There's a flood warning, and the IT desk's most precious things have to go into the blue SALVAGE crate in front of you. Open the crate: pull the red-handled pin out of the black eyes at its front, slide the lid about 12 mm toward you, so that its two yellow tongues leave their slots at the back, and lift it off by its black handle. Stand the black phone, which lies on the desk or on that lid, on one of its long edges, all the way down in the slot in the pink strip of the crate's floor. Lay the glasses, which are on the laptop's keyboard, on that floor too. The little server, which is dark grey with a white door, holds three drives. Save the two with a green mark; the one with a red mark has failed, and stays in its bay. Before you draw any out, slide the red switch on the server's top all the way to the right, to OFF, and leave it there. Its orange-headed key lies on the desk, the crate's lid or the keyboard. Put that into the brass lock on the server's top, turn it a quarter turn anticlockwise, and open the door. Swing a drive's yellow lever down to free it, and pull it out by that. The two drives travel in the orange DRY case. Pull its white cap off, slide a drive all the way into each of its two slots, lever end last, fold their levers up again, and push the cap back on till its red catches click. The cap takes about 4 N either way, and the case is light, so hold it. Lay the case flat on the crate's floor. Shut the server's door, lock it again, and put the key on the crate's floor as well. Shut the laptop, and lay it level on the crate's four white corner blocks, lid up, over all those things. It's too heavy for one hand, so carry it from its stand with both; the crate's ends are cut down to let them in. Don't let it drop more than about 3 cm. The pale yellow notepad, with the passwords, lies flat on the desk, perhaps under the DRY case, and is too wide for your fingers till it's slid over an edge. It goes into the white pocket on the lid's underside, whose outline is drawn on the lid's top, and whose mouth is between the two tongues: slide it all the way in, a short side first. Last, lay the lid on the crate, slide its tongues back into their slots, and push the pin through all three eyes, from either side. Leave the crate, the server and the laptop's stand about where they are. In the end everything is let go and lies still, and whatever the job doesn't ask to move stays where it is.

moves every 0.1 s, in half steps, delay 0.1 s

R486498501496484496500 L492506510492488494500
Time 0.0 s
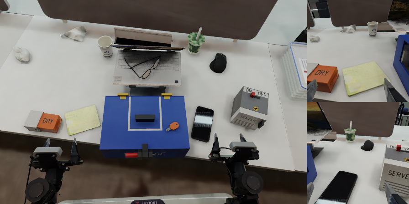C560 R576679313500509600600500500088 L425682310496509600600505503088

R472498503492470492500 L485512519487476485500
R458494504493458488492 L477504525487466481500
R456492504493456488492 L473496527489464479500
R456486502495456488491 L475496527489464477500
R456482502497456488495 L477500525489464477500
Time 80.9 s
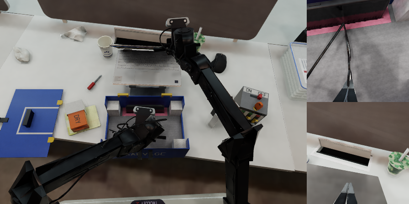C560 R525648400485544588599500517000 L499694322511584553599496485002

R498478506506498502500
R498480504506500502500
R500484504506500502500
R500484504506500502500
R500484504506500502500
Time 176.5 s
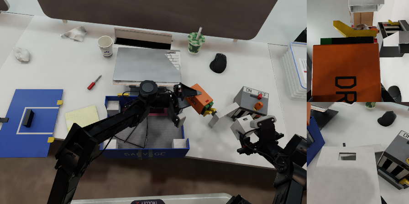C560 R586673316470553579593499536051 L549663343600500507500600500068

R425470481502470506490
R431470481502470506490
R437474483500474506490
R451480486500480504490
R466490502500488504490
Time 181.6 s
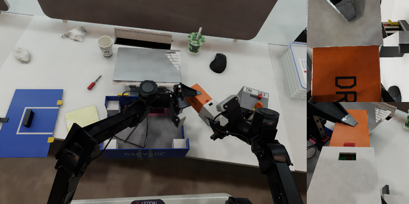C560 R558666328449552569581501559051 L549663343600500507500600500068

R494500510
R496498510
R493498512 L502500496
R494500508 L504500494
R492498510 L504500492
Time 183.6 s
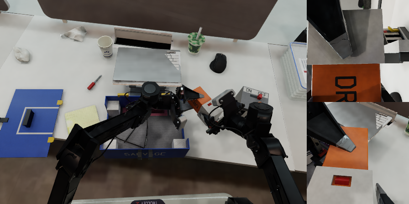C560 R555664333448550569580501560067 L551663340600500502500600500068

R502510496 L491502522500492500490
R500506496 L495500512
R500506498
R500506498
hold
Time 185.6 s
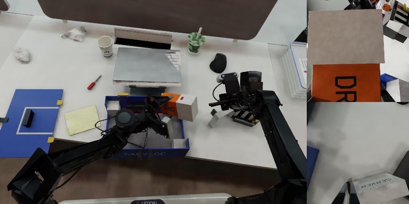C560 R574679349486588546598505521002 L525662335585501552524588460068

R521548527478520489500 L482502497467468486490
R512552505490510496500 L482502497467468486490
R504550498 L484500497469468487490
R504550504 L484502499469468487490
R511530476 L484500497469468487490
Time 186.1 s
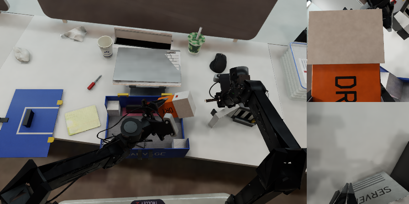C560 R577691353494593535599502511000 L522664334571511570541574447068

R516512447 L484494497471468487490
R514494455 L488492499480478489490
R522494455 L488494501480478489490
R531500443 L486496499476474489490
R528500451 L490494498482480489490
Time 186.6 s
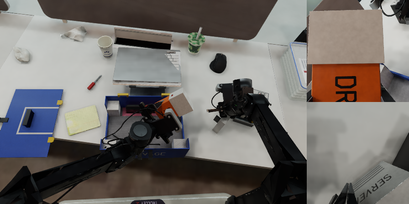C560 R579694343494593537599503511000 L520665333556522580556561444068

R536500456 L488494497482478489490
R548502452 L486496497478474489490
R542502460 L488494497482478491490
R545502470 L486500499480478491490
R557502473 L486502499476474489490
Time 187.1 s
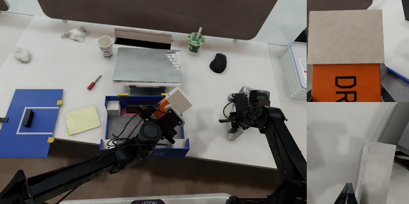C560 R588693333494593537600503510000 L518665332545532584568549445068

R553502476 L488500499482478491490
R553500488 L488508497480476493490
R562500499 L486512497476474493490
R556500501 L486510497480478493490
R547498512 L484514499478474493490
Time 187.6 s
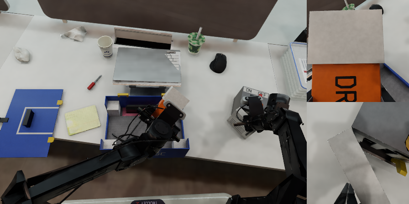C560 R602694330494593537600503509000 L517665330534543584579535450068

R547496522 L484516499474470493490
R547498528 L484524495470466493490
R535498524500500496500 L482530495470464493490
R515498515 L482534495470464495490
R508496506 L480534495470464495490
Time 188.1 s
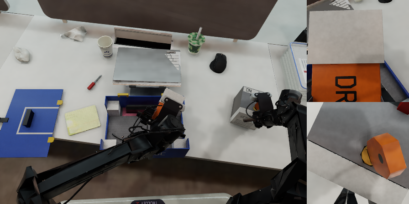C560 R610694334494593536600503510000 L517669329521559578590518461068

R508496506 L480532495470464495490
R508494506 L482534493470464495490
R508494506 L480534493470464495490
R506496506 L478534493468466497490
R506496506 L478534493468466497490
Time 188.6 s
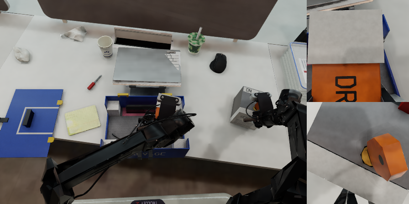C560 R610694334494593535599503510000 L517675328509576565598504482068

R506496506 L476536493470466497490
R506496506 L478556493480476501490
R506496506 L480572497488484505490
R506496506 L486578499496492506490
R506496506 L488568503500496506490
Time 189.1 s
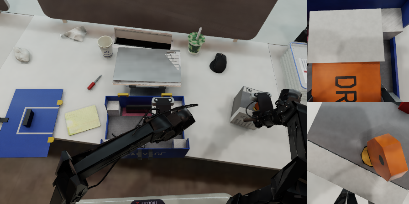C560 R611694334494594535599502510000 L515687326502586551600498500068

R506496506 L490550506502498504490
R504496506 L490536508504498504490
R504496506 L488534505504498506490
R504496506 L486530503502498508490
R504496506 L484520503502498508490
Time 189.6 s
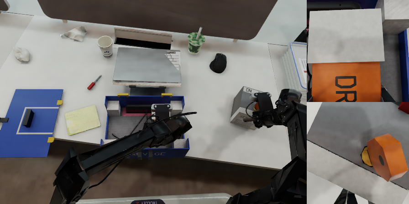C560 R611694334494594535599502510000 L516697326503586551600496501068

R504496506 L484518503502498508490
R504496506 L484518503502498508490
R502498506 L484520503502498508490
R502498504 L482522503502498508490
R500498504 L482522503502498508490
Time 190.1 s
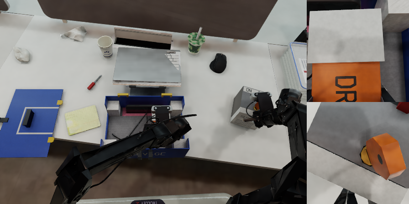C560 R611694335495594535600501510000 L516700326503586551600496501068

L484518503502498508490
L484510503502498508490
L484506501502498508490
L482506501502498508490
L482506501502498508490
L482506501502498510490
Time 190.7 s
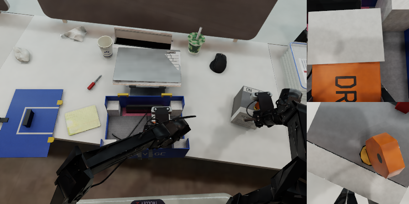C560 R611694335496593535600501510000 L516702326503586551600496501068

L484504501502498508490
L488502501502498506490
L492502502
L494502500
hold
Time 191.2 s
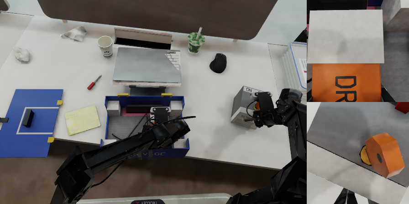C560 R611694335496593536600501510000 L514703327500586552600499502068

hold
hold
hold
hold
hold
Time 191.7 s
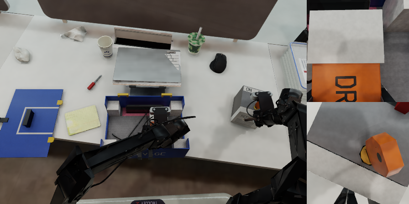C560 R612694335496593536600501510000 L514703327499585552600499502068

hold
R496472490 L500500498498502500514
R493444482 L500500498498502500509
R491442480 L500502498498502500507
R499446484494492502514 L502502498
R499462472480486505508
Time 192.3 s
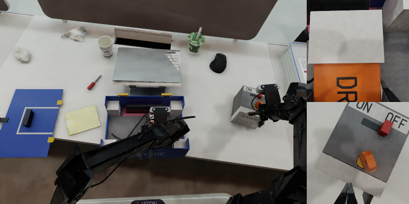C560 R612681339497589545599497511001 L514702327499585552600500502076

R495478468478488507505
R491498488476476507518
R492506510476466505520
R499516520478458505515 L500472500
R505526514478458503505 L500442500
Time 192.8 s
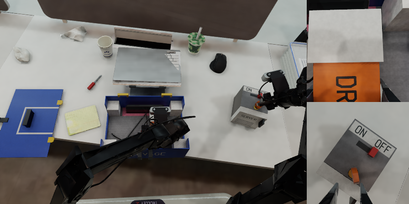C560 R615672347491590544596496529027 L514702326500586551600499502076

R498530494478470505500 L498448500
R491528470478486505500 L494446496
R486522459480496507500 L494438496
R486522461480500507500 L496448498
R488522461480500507500 L468468499498486500500
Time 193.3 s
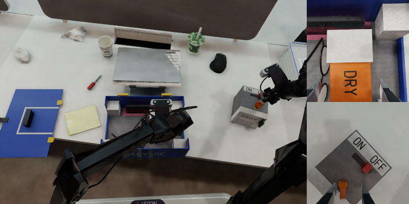C560 R617673353485590541589494545030 L514688327500586552600499502076

R486522461480500507500 L440482501494474498500
R489518467482502505500 L452484502496478498500
R493514476486502503500 L446492506496476496500
R497510484492500502500 L438502503494474496500
R498506492 L436500507494474494500
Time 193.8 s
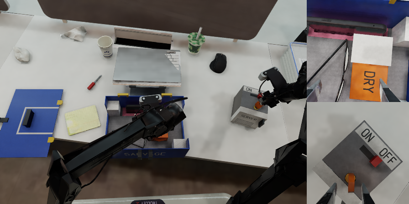C560 R616675348483593534589500545030 L504684327494587549599498516076

R500502496 L434498509494472494493
L432500507492472494493
L432500505492472494500
L430498507494472496500
L428498507494472496500
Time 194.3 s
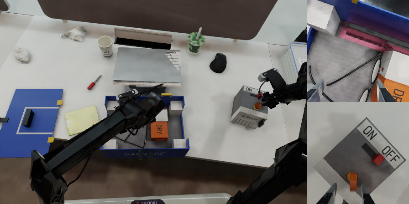C560 R616675348482593533589501545030 L487683330488590542593495537069

L426498505492472496500
L426498507492472494495
L424498507492472494495
L424498507494472496500
L452500502496482498500
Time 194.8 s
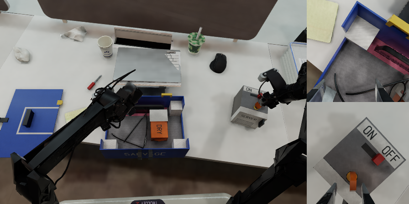C560 R616675348482593533589501545030 L469682333483592535582494557065

L454500504494482498500
L442500505492478496500
L421496510492472496500
L423496511494472496500
L427496511494472496500
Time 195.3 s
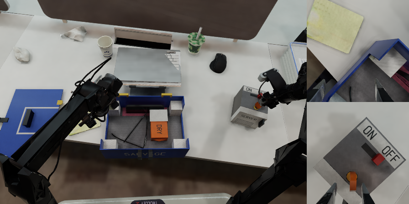C560 R616675348482593533589501545030 L454681335479594527570495571065

L429498511492472496500
L429500513492472496495
L431506511490472496495
L440506509492474496500
L464506506494484496500
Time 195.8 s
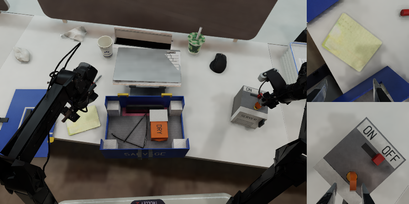C560 R616675348482593533589501545030 L437680339477596518552496585060

L472506505494486498500
L476506507494486498500
L472506505494486498500
L476506503496488498500
L482504501496490498500
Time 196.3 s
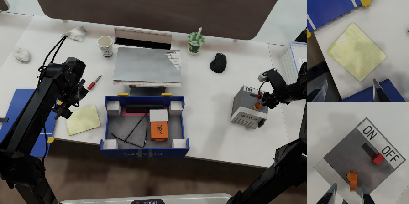C560 R616675348482593533589501545030 L429680341477596513542498591060

L488506503496492498500
L486506501496492500500
L486506501496492500500
L486504501496492500500
L490506502496494500500
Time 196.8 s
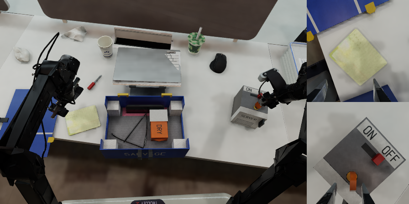C560 R616675348482593533589501545030 L426680342477597511537498593060

L496506500
L500506498
L500504498
L500504498
L500506498
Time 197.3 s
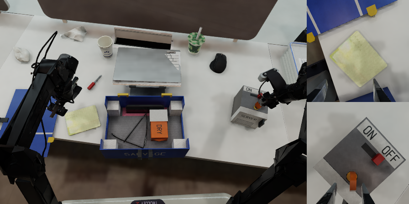C560 R616675348482593533589501545030 L425680342477597510535499593060

L500504498
hold
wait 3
R500516500498502500500 L516518505500488490500
R500534500 L532536511501474480500
R500546500498504502500 L541546516501466474500
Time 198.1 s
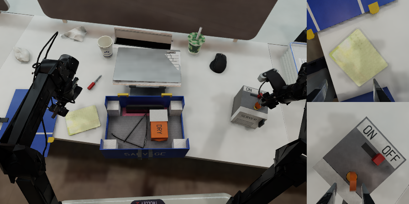C560 R616677347483593532589501545030 L426683342480598507531499595060

R502546502 L543544518501464474500
R502528502502502500488 L543542520501462472500
R502510504502502500488 L545542520501462472500
R500500502502502500483 L545542520501462472505
R500500502500502500489 L545542520503464474505
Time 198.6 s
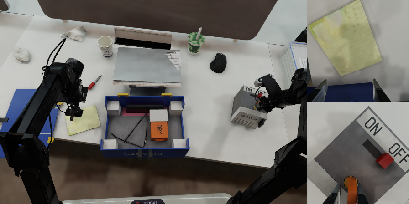C560 R616684347483593532590502544016 L436693346499600503502497600061

R500500500500500500487 L545542520503464474500
R500502500500500502492 L547540520503464472500
R500504500500518502493 L547544522501464472500
R500506502500534502493 L547548522501466474500
R500506502498544500493 L537554518503478482500
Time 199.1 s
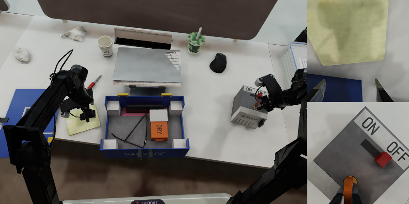C560 R616683347484593534592502538008 L445705349516599506473499596065

R502508500498546500493 L527556513502490490500
R502508500498530500493 L516532511
R502508500498532500493 L510520508
R502508500498538500493 L506516506
R502508500498544500493 L506514502
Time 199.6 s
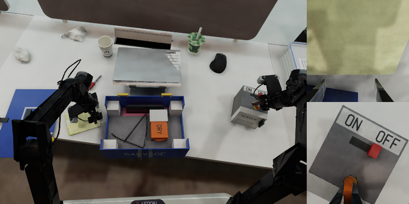C560 R616683347495593537599501510008 L448714351520598507466500594065

R504510500498546502493 L506506502
R504508500498548502493 L506498504
R504508500498548502493 L506498502
R502508500498548500493 L506500502
R504508500498548500493 L506498502
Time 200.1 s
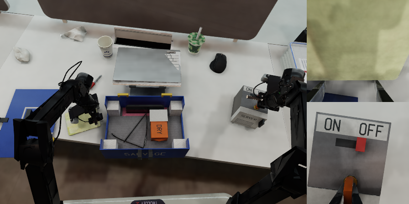C560 R616683347508593536597501476008 L449715351520598507466500594065

R504508500498548500493 L504500500
R502508500500548502493 L502500500
R502508500500548500493
R502508500498548500493
R502508500498548502493
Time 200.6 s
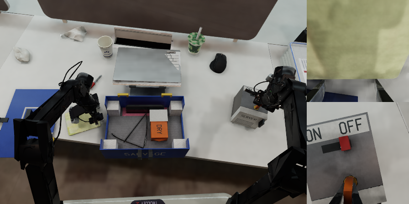C560 R617683347520593531582501443008 L449715351521597508466500594065

R502508500498548502493
R502508500498548502493
R502508500498548500493
R502508500500548500493
R502508500500548500493
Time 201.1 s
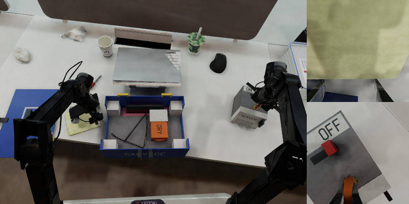C560 R617683347530593521557500418008 L449715351521597508466500594065

R502508500500548500493
R502508500500548500493
R502508500500522500493
R502508502500496500493
R500494502500490500493
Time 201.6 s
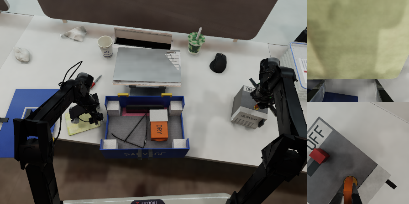C560 R617683347534593512533500406008 L449716351521597508466500594065

R498482504500494500493
R498480502
R500482502
R502484502
R502486500
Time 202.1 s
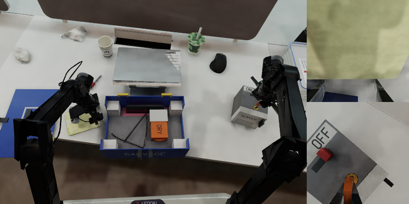C560 R617679347534593514536502407008 L449716351521597508466500594065

R502490496
R502490496
R502488498
R500492498
hold
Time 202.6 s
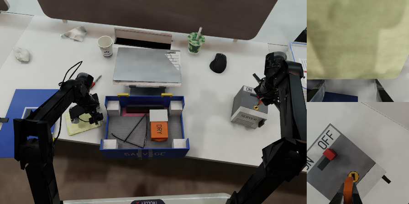C560 R617676347534593515536502407008 L449716351521597508466500594065

R502502496
R502504498
R502504498
R502504500
R502504500
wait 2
